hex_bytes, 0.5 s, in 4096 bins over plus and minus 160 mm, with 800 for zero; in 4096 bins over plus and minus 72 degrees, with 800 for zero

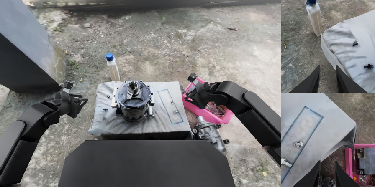R 224 510 272, -39 85 35, 68 1 74, 26. L -251 493 253, 35 65 67, 89 0 -46, 29. Base. Camera 771, 0 87 50, 100 -1 0

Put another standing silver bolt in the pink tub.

AB153373380387B7F3BB4800800800800800800B30800800800
